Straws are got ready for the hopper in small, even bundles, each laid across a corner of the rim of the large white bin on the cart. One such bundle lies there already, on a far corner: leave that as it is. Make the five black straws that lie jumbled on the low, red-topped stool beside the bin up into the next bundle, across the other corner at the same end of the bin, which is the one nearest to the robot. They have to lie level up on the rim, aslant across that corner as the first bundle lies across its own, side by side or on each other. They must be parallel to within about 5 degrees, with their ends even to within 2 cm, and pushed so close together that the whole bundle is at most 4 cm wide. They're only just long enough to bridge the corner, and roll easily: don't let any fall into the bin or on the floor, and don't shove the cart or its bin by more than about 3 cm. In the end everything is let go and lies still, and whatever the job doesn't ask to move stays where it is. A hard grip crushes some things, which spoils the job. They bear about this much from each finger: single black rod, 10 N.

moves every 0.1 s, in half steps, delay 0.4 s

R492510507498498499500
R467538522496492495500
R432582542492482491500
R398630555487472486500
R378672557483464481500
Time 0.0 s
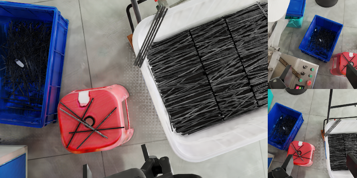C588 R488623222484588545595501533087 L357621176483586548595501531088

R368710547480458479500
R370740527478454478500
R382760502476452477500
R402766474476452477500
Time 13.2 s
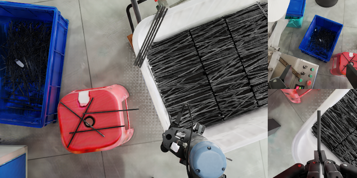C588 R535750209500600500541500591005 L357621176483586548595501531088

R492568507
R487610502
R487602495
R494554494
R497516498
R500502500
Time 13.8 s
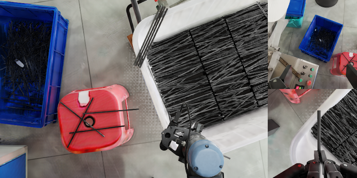C588 R534757210500600500541500591005 L357621176483586548595501531088

hold
hold
R501504498
R501506498
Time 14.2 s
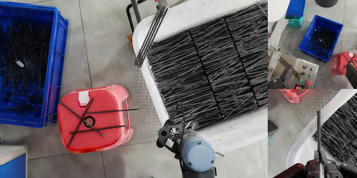C588 R533767210500600500541500591005 L357621176483586548595501531088

R500506500
R500506500
R499506502
R500506500
R499504502
R499504502
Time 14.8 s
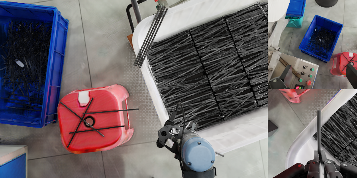C588 R533768209500600500541500591005 L357621176483586548595501531088

R499506502
R499506502
R500506500
R500506500
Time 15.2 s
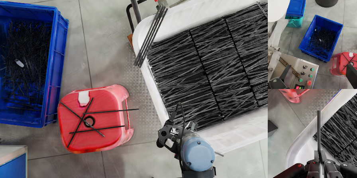C588 R533768209500600500541500591005 L357621176483586548595501531088

R500506500
hold
hold
hold
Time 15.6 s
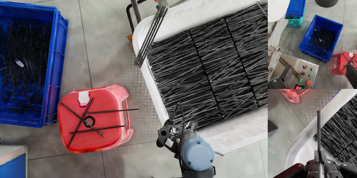C588 R533769209500600500541500591005 L357621176483586548595501531088

hold
R499500502500500500514
R499498502500500500506
R500488500500500500506
R500474500500500500495
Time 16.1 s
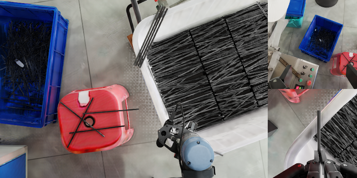C588 R533770209500600500541500591005 L357621176483586548595501531088

R500470500
R500482500
R500494500
hold
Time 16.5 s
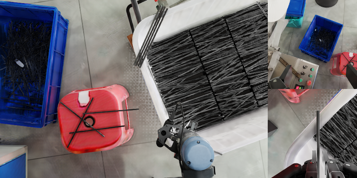C588 R533769210500600500541500591011 L357621176483586548595501531088

hold
hold
hold
R490498506
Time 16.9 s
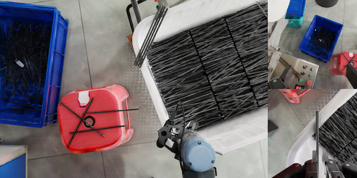C588 R533766210500600500541500591011 L357621176483586548595501531088

R465494521
R424486544
R379476563
R341468566
R311460558
R290454542
R277448520
